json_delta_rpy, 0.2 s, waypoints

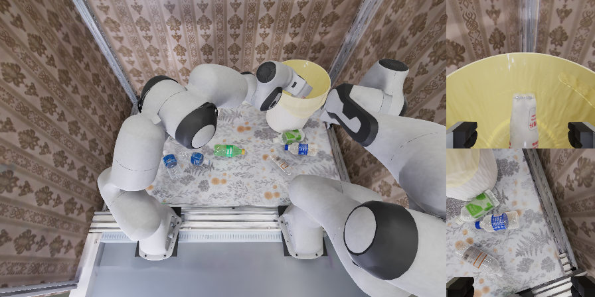R 272 -431 309, -2 -1 -100, -34 -94 2, 78. L 532 -294 315, 52 -59 -61, -75 -66 0, 77. Camera -169 6 952, 49 2 -87, 0 -100 -3

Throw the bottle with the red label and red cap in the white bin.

{"right": {"rotation": {"roll": 0.0, "pitch": 0.0, "yaw": -0.1}}, "left": {"position": {"x": -0.7, "y": 1.4, "z": -0.3}, "rotation": {"roll": 0.2, "pitch": 0.1, "yaw": -0.1}, "grip": 1.00}}
